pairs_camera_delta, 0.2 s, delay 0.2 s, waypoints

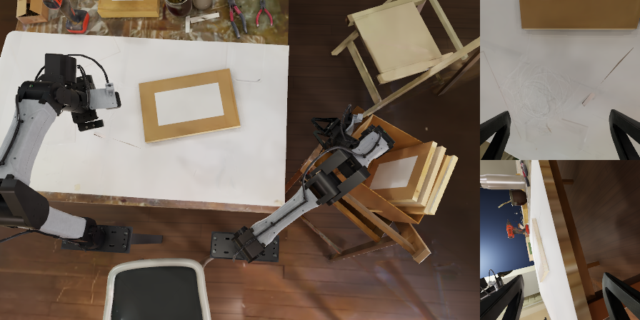R 253 -108 1057, -70 -52 49, 26 45 85, 76. L -423 -160 944, 3 -7 100, 22 97 6, 98. Camera 1039, -1 -24 -97

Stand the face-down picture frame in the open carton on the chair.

R: position x=+0 y=+0 z=+0 rotation rx=-0.4 ry=-0.6 rz=+0.6 grip=+1 | L: position x=+37 y=-28 z=+55 rotation rx=-6.3 ry=+3.4 rz=+0.3 grip=+1
